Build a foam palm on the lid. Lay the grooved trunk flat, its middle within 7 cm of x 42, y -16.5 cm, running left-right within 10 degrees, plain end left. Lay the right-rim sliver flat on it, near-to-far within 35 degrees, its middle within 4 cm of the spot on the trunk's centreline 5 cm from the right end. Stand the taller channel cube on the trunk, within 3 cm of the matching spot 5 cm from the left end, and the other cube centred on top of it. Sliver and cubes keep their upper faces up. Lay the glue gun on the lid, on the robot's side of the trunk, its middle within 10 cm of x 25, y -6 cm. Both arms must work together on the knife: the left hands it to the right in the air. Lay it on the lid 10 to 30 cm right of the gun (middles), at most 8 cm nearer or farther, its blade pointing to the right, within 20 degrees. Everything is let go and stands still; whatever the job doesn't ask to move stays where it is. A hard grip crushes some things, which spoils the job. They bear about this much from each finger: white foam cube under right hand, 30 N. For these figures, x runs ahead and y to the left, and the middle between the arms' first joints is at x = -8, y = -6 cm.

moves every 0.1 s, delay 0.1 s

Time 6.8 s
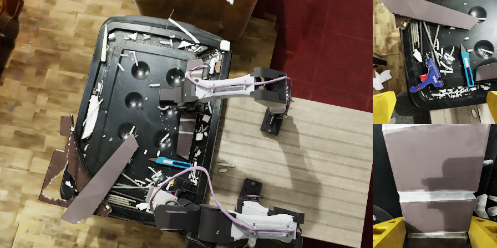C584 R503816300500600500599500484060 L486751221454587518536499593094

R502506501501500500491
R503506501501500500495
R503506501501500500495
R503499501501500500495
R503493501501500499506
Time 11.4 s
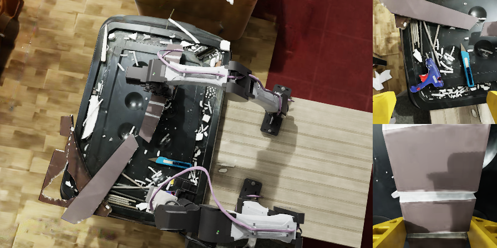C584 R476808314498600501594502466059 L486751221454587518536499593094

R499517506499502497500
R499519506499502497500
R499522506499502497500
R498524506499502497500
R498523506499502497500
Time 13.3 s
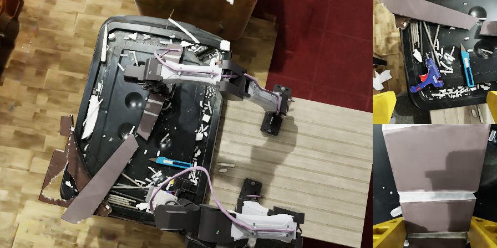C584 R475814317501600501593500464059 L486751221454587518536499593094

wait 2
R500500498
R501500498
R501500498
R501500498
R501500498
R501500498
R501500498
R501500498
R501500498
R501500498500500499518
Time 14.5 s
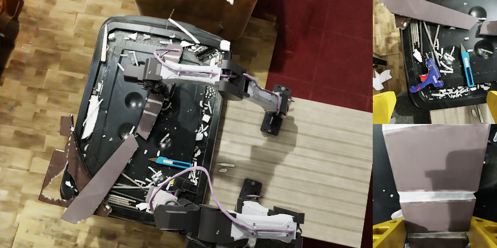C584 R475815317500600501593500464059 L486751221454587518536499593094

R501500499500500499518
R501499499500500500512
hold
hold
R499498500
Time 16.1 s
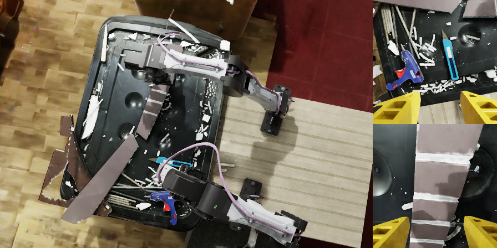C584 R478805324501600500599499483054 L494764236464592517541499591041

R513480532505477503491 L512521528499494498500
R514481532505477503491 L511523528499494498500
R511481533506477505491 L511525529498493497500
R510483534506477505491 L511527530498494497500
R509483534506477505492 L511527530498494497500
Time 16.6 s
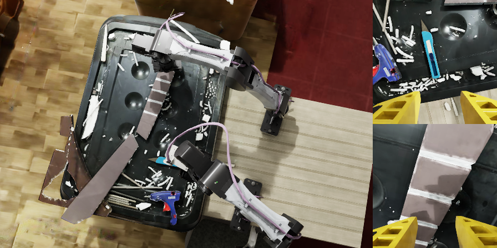C584 R485805336502600501600498505037 L501773249468594515541499591041

R508483534506477506495 L511526530498494497500
R509483534507477506500 L512525530498494497500
R509482534507477506500 L512526531498494496500
R508481534507477506500 L513527530498495496500
R507482534507477506500 L513527530498495496500
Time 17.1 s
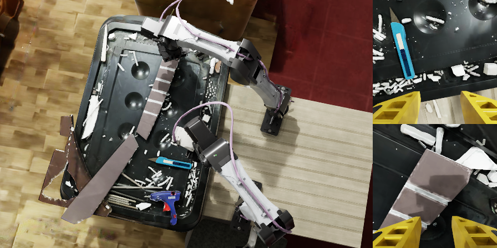C584 R490805347500600502596499528031 L508784263474596512540499592041

R508483534507477505500 L514527530497495496500
R509484533507478505500 L514527530497496497500
R509485534507477505500 L514526531497496497500
R508486532507478505500 L513521530499496497500
R506485529506479505500 L510516527499496498500
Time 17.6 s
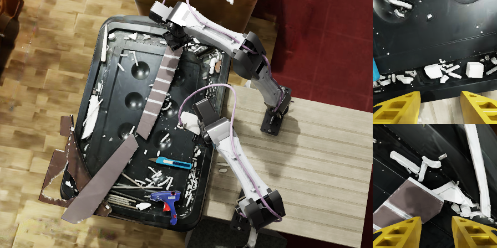C584 R496805359498600503588501548031 L515796275481598507540501592041

R503485523506482505500 L508509523500496498500
R502486520505484505500 L507506520501497499500
R500487519505485505500 L507505517500497498500
R500488517505487505500 L507505514
R499489516505489505500 L506505512
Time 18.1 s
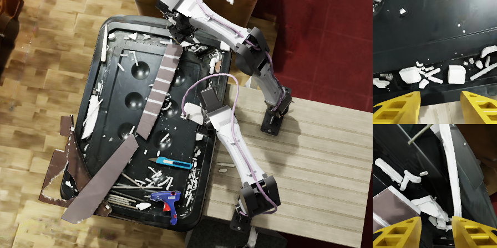C584 R499805367496600505578500562031 L518801284482598507538501593041

R498490514504490505500 L506504509
R498490512504491504500 L505503508499499498500
R499491512503492504500 L505503509
R499492512503492504500 L505504509
R498492511503493504500 L505503507
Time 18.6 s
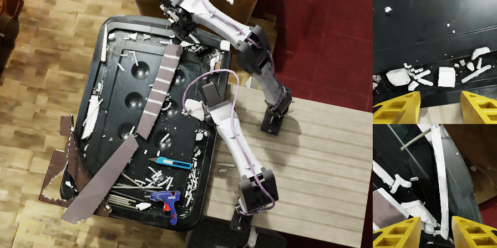C584 R501805371494600506573500569031 L519803287484598506537500593041

R496492508503494504500 L504501505
R495492505502496504500 L503500503
R494492504502497504500 L502499502
R495492504502497504500 L502499501
R495492504502497504500 L503499501
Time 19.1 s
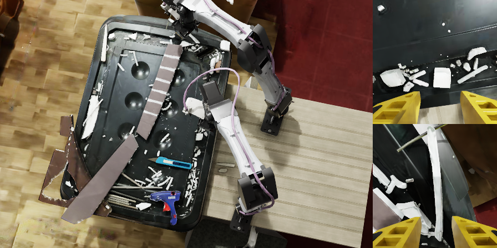C584 R501805372494600506570500571031 L520803288484599506537500593041

R495492504502497504500 L503499501
R495492504502498504500 L503499501
R495492504502498503500 L502499501
R495492504502498503500 L502499501
R496492504502498503500 L502500500
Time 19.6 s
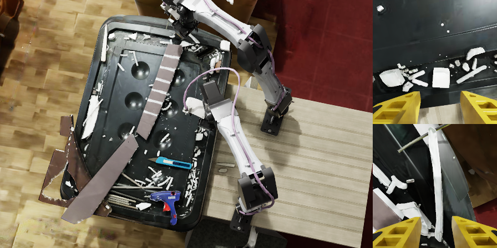C584 R501805372493600506570500571031 L520803289484598507537500593041

R496492504502498503500 L502501499
R496492504502498503500 L502501498
R495492504502498503500 L502501498
R495492503502498503500 L503501498
R496492503502498503500 L503501498
R495492503502499503500 L503501498
R496492504502499503500 L502501498
R496492504502499503500 L502501498
R495492503502499503500 L502501499
R495492503502499503500
R496492504502499503500
R496492504502499503500
R495492503502499503500
R495492504502499503500
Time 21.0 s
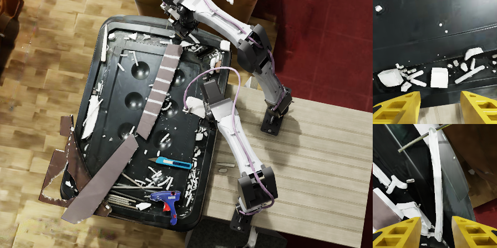C584 R501805372493600506570500572031 L520803289484598507537499593041

R496492504502499503500
R496492504502499503500
R495492503502499503500
R496492504502499503500
R496492504502499503500
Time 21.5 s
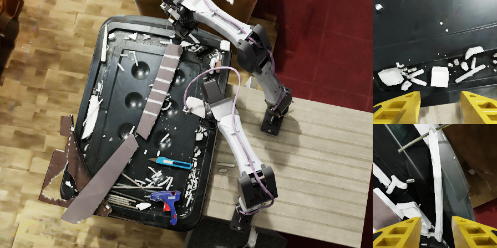C584 R501805372493600506570500572031 L520803289484599506537500593041

R495495504502499503500 L500503500
R495498504502499503500 L500506500
R495500504502499503500 L500507500
R496503504502499503500 L501510499
R496504503501498503500 L501512498
R496503504501498503500 L502513497
R495501504502499503500 L502514497
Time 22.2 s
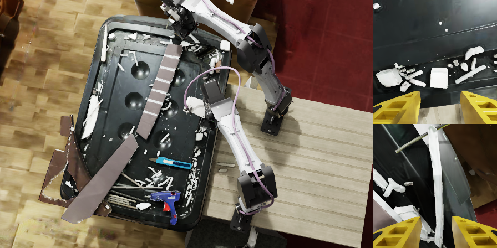C584 R501808372493600506569500572031 L520804289484599506537500593041

R496503504502499503500 L501514497
R497504503501499502500 L501513497
R497504504501499503500 L501514498
R496503504502499503500 L501514498
R496504504502499503500 L501514498
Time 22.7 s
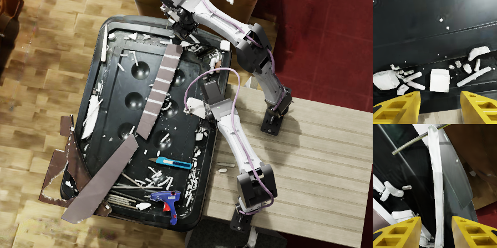C584 R501810373493600506569500572031 L521807289484599506537500593041

R496503503502499503500 L501514497
R495502504502499503500 L500514497
R496501504502499503500 L500513497
R496502504502498503500 L500513498
R496504503502498502500 L500513498
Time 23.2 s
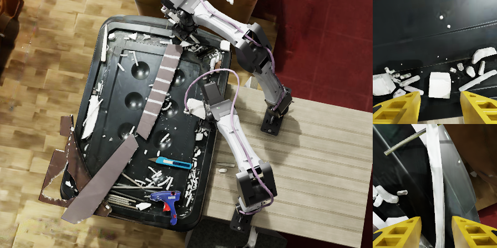C584 R501814373492600506569501572031 L521810289484599506537500593041

R496503503501499502500 L501513497
R496503504502499503500 L501511496
R496506504502499503500 L501508497
R500500500500500500500 L500500500
hold
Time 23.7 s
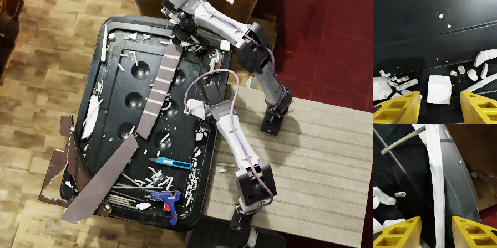C584 R501815373492599507569501572031 L521812289484599506537500593041

R500499500
hold
hold
hold
R499501501 L500506499
R499502501 L500512498
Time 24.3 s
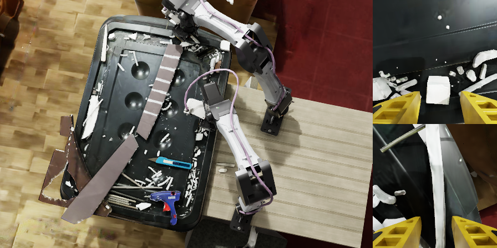C584 R501815372493600506569501572031 L520812289484599506537500593041

R498502502 L500515497
R498502502 L501518495
R498502502 L501514496
R498502502 L500509498
R498502502501500501495 L500507498500500500495
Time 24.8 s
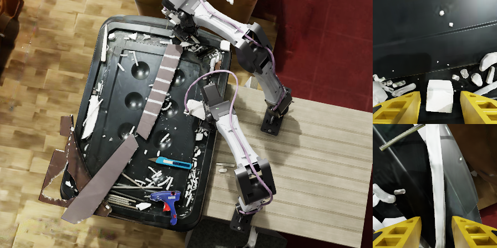C584 R501815372493600506569501572031 L521815289484599506537500593041

R498502502501500501495 L500507497500500500495
R498502502501500501494 L501507496499500499494
R498502502501500501494 L501506495499500499494
R499502501501500501494 L501506496499500499494
R499502501500500500494 L501506496499500500494
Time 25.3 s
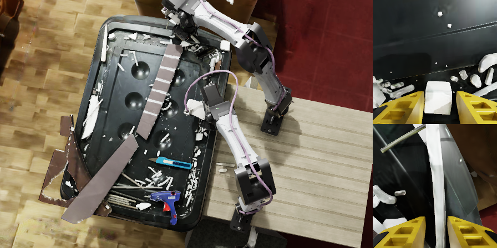C584 R501815372492599507569501572021 L521816289484599507537500593032

R500502500500500500494 L500506495499500500494
R500502500500500500494 L500505495499500500494
R500502500500500500494 L501506495499500500494
R500502500500500500495 L501505495499500500494
R500502500500500500495 L500505495499500500494
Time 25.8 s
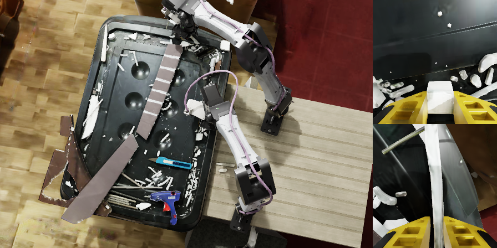C584 R501815372492599506569501572012 L521816289484599507537500593023

R500502500500500500495 L501505496499500500494
R500502500500500500495 L500505496499500500495
R500502500500500500507 L500505495499500500495
L500505495
R500495500 L501496495499500500507
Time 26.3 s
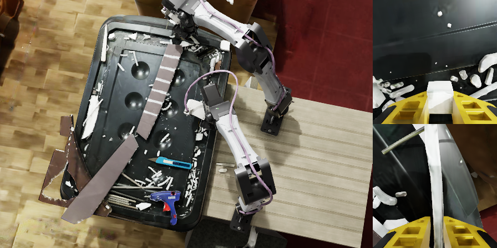C584 R501815372492599506569501572012 L521816289484599507537500593020

R500488500 L501486495
R500477500 L500473496
R500466500 L500459498
R500470501 L499465498
R502480499 L500476495
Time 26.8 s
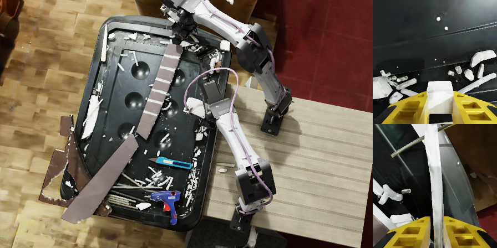C584 R500810373491599507569501572012 L520810290485599506537500593020

R505491496 L502488492
R505494497 L501493494
R503493498 L500493496
R502493499 L500492498
R502493499 L499492498
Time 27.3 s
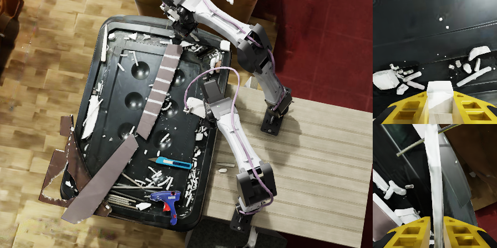C584 R500808373492599507569501572012 L521807289485599505537501593020

R502493499 L499492498
R502493499 L499492499
R501493499 L499492499
R501493499 L499492499
R501493500 L499492499
R500493501 L499492499
R500493501 L499493499
R499493501 L499494499
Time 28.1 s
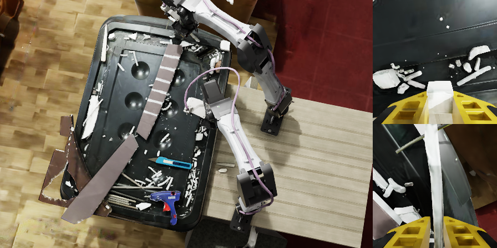C584 R501808372492600506569501572012 L521806289485599505537501593020

R500493501 L499498499
R500493501
R500493501
R499493501
R500493501
R499493501
R500494501
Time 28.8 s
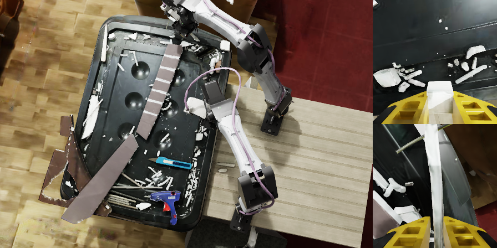C584 R501808372492600506569501572012 L521805289484599507537500593020

R499494501
R499494501
R499494501
R499495501
R499495501
R500495501
R500496501
R500496501
R500496501
R500496501
R500496501
R500496501 L486498498
R500496501 L471497496
R500496501 L458496495
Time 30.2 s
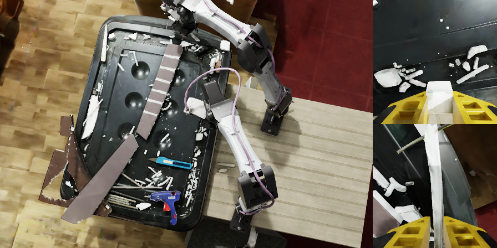C584 R501807372492600506569501572012 L519805288484599506537500593021

R500496501 L452495498501500500500
R500497501 L454497500
R496497493501497500500 L457501501499502498500
R493496486500493500500 L458503500499503497500
R490494479500491500500 L458503500499503497500
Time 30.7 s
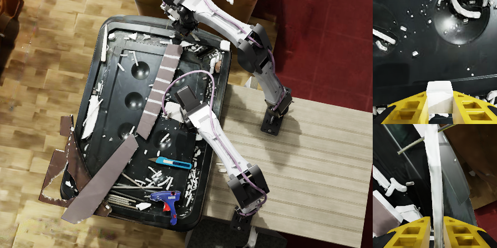C584 R501807373492599506569501572012 L500803285482598506533500594021

R491494481500492500500 L472504501500503497500
R488494474501489501500 L472503501500503497500
R486493470501487501500 L469504501500503497500
R485492465501484501500 L460504501501502497500
R487490473501488502500 L469505500
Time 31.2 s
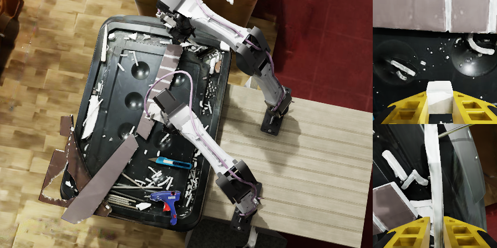C584 R497807366493600505561500579012 L486802284483598505533501594021

R487490472501487502500 L470506499500502497500
R488492471501487502500 L470505501500503497500
R487493469501486502500 L466505503501503498500
R487498469500486502500 L468511500500502497500
R488500475501487503500 L475515498500501497500
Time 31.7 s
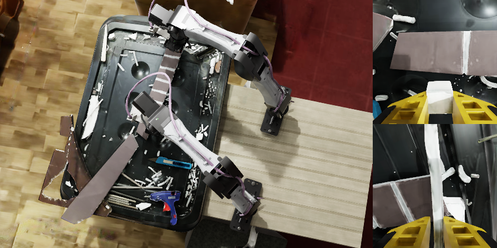C584 R492807356493600504548500588012 L472802283482598506533501595021

R491502481501490503500 L482516500500502496500
R493501485501491503500 L486515502501502497500
R493497489501493504500 L489510504501502497500
R494497491501495504500 L492511504
R495498493501496504500 L495513505
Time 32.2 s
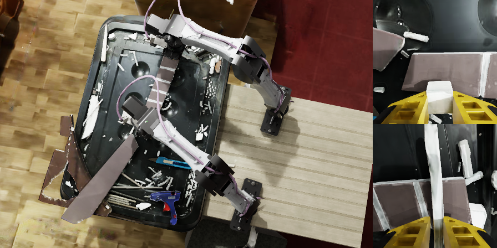C584 R491810351494600503539500592012 L466806281484599504533501594021

R496499493500497504500 L497516505
R496500493500497504500 L497519504
R495500492500497504500 L497521504
R496499493501498504500 L498523503
R496497493501498504500 L497519503
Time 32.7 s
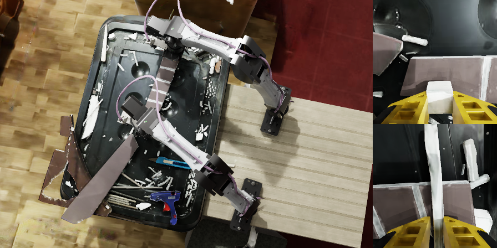C584 R490813351493600502539500592012 L465807281483599505533501594021

R496495493501498503500 L497516503
R496495493500498503500 L498514503
R496495493500498503500 L498514503
R496495493500498503500 L498514503
R496495493500498503500 L499514503
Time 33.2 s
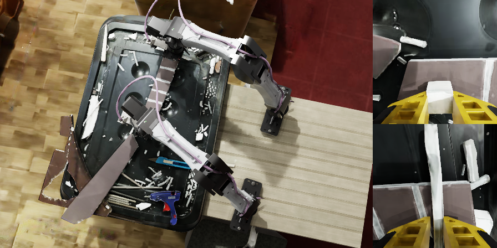C584 R490813351492600503539500592012 L465808282483598505534501594021

R496495493500498503500 L499514503
R496495493500498503500 L499514502
R496495493500498502500 L499514502
R497496495 L499514502
R498497497 L499513503
R500498500 L499513503
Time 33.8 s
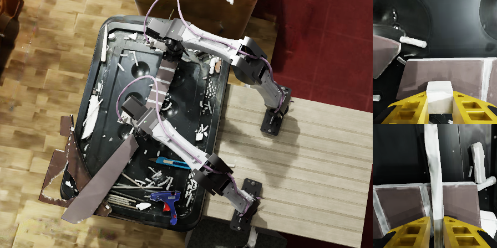C584 R489813349491600503537501593012 L465808282483598505534501594021

R500498500 L499513502
R500498501 L499513503
R500497500 L499513503
R501498500 L499513503
R501498500 L499513502
R500498500 L499513503
R501498500 L499511502
R501498500 L498509502
R501498500 L498508502
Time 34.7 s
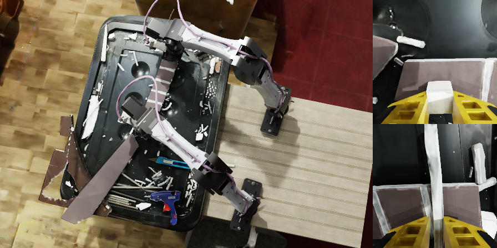C584 R489813349491600503537501593012 L465810282484599505534501594021

R501498500 L498508502
R501498500 L498508502
R501498500 L498508502
L498506502
L499505502
R501502500 L499503502
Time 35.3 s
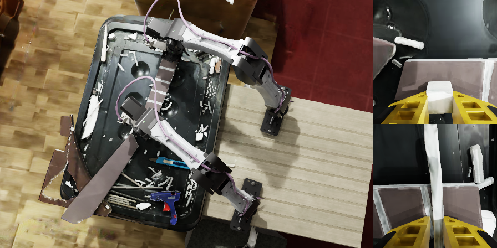C584 R489811349490599503537501593012 L465811282485599505534500594020

R501502500 L499503501
R501502500 L499503501
R501502500500500499524 L499503501500500500524
R501502500500500499524 L499503502500500500524
R501502500500500499515 L500503501500500500515
R501502500
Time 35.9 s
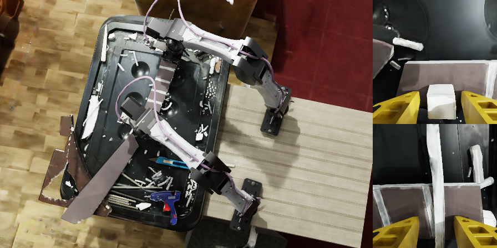C584 R489811349490599503537501593035 L465812282486599505534500594043

R501502500
R501502500
R501492500 L501490500
R501482500 L501480500
R503464493500498500505 L502462493500499500523
R504450485501497501505 L504447486500499500523
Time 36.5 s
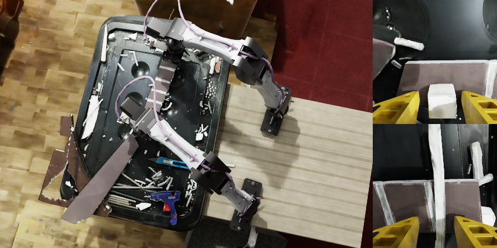C584 R489809349490600503537501593037 L464809282486599505534500594049

R510461471500495501500 L509456472500498499512
R515472461500495501500 L513466459
R518485456500496501500 L517473452500498499500
R513495469 L512476465
R509499472500499502500 L510478470
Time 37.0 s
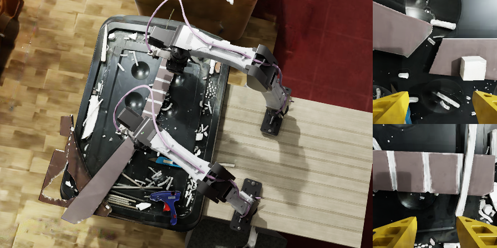C584 R494798336490600502529501596040 L467801270489599503530500595066

R507500472501500503500 L510482470502500503500
R510500464501500503500 L514485462
R504496472501500504500 L507482470502499503500
R503495473502501505500 L505481471503500504500
R504498473501501505500 L506483470503500504500
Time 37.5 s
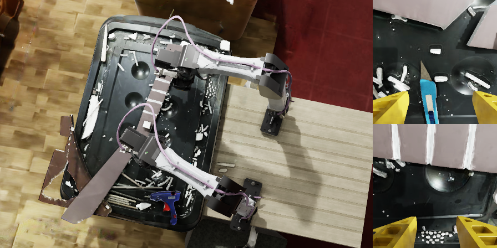C584 R499800322491600500523502597040 L471799256490599502528500596066

R509500466501501504500 L512486462502500503500
R505498473501501504500 L508484471502500503500
R504497473501501504500 L507483472502501504500
R505499472501502504500 L508486470502501504500
R509501465501501503500 L513489462
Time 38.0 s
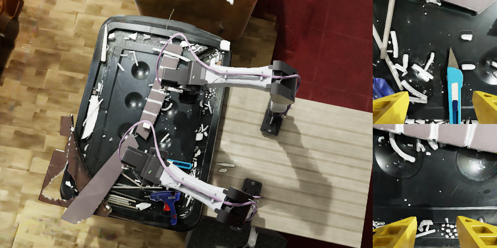C584 R503801309489599500518502598040 L473798244490599503526500597066

R506499473501501503500 L509487470501500503500
R505498474501502504500 L508487473502501504500
R505500473502502504500 L508490472502501503500
R509502466502501504500 L513494466
R506500472501501503500 L508491472
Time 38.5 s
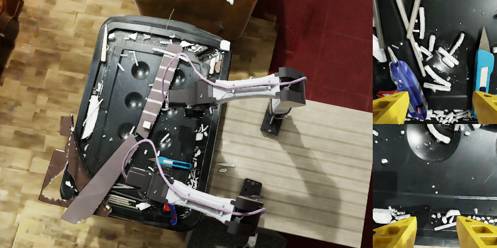C584 R508802295488599500513502599040 L477798230491600503524499597066

R505501474501503504500 L508492476501502504500
R504502476501503504500 L507493480501502504500
R506503474501503503500 L509496479501502503500
R505502475501502503500 L506494480501501503500
R502501481501503504500 L503492490501501503500
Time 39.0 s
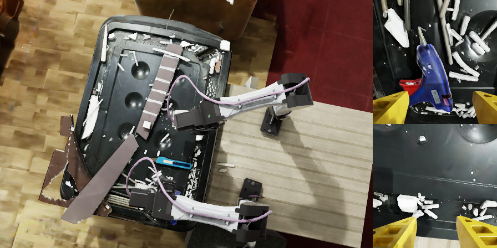C584 R512804282488599499508502600040 L480799218491600503522499598066

R501501487501504504500 L501491498501502504500
R500501490501504504500 L501491502501502504500
R499500491501504504500 L502491502501501503500
R498500493501503503500 L502490502501501503500
R498499494501503503500 L502490502501501503500
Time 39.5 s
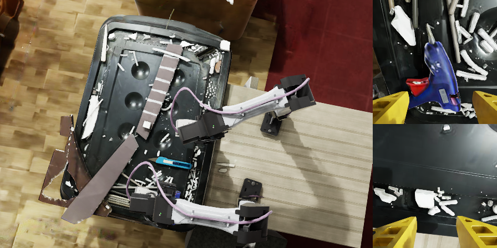C584 R514805275487599500507501600040 L480799216491600503523499597066

R498499494501503503500 L502490502501501503500
R498500494501503503500 L502490502501501503500
R498500495501503503500 L502490501501501503500
R498500498501503502500 L502490502501501503500
R497499501501503502500 L502491501
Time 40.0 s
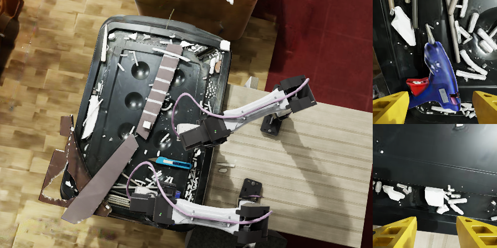C584 R515805272486599500506501600040 L480799216490599503523499597066

R496499502501503502500 L502493501
R496499502501503502500 L502494501
R496499502501503502500 L502494501
R496499502501503502500 L502494501
R496499502501503502500 L502494501
R497499502501503502500 L502494501
R497499501 L502495501
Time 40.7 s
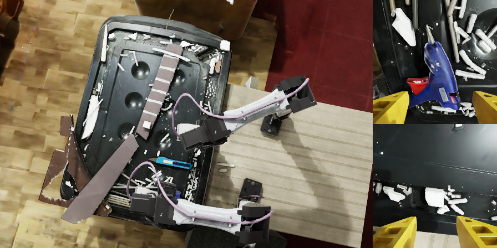C584 R515805272485599500508501600040 L480798216489599504524499597066

L502497501
L502499501
L502501500
hold
hold
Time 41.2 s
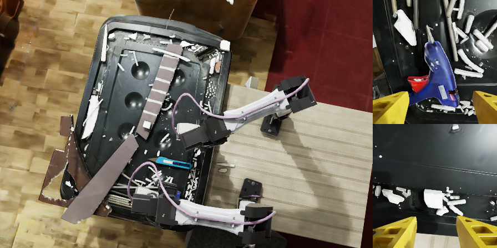C584 R514805272485599501509500600040 L480797217488599504524499597066

hold
R499511498500498500500 L498513501500499500500
R499521496 L495525502500498500500
R499529497500497500500 L492533502
R499532497500496500500 L488535502500497501500
R497529498500497500500 L486533502500497502500
R496526498500497500500 L487530502500497502500
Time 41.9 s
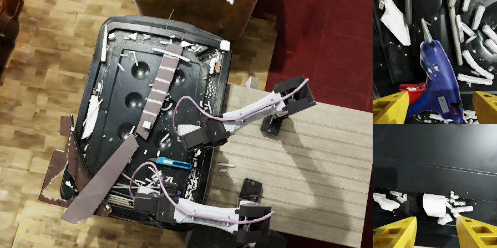C584 R515812272484599501508501600040 L481806216490599504523499597066

R496521498 L488523502500497502500
R497518498 L489519502500497502500
R499513499 L493516501
R499510499 L495512501
R501508500500497498495 L496508501500498499495
